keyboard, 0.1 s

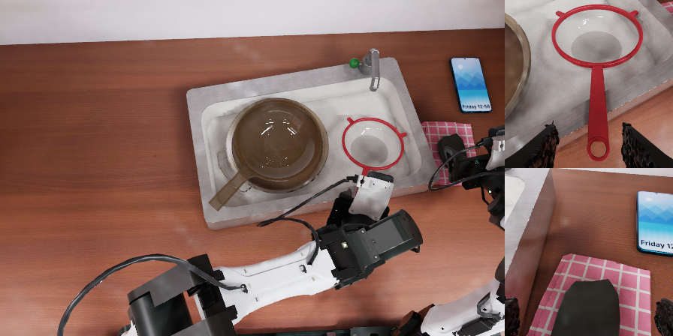R 456 826 383, -18 43 88, 98 0 20, 83. L 200 772 251, 25 61 75, 95 0 -32, 38. Camera 909, -1 93 38, 100 1 0

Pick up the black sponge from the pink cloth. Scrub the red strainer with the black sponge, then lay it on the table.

R> x1 L> x1
